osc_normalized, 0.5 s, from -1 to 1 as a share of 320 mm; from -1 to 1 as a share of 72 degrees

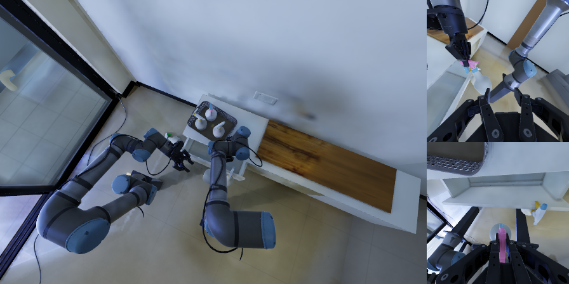R 368 -198 553, -54 23 -81, -10 -97 -20, 15. L 250 -44 657, -26 -84 -48, -85 -4 53, 60. Camera 205 -219 1640, 24 10 -96, 37 -93 0

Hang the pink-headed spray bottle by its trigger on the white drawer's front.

[0.006, 0.011, -0.124, -0.086, -0.063, 0.021, 1.00, 0.000, 0.000, 0.000, 0.000, 0.000, 0.000, -0.37]
